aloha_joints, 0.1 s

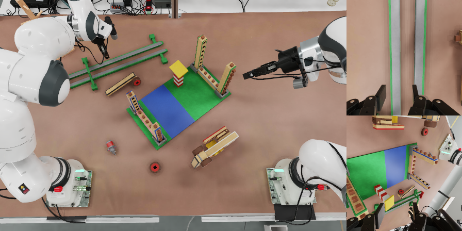R joints -21 -47 27 -153 71 98 129, 327 -262 360, 2 77 -64, -54 55 64, 51. L joints -46 33 36 -107 -24 131 68, 625 386 110, -1 0 -100, -91 -42 1, 45. Camera -87 15 1036, 35 1 -94, -1 -100 -1
[-0.806, 0.568, 0.633, -1.859, -0.425, 2.290, 1.191, 0.52, -0.364, -0.826, 0.475, -2.677, 1.233, 1.708, 2.256, 0.58]

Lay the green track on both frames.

[-0.756, 0.658, 0.588, -1.793, -0.463, 2.322, 1.221, 0.52, -0.364, -0.826, 0.475, -2.677, 1.233, 1.708, 2.256, 0.59]
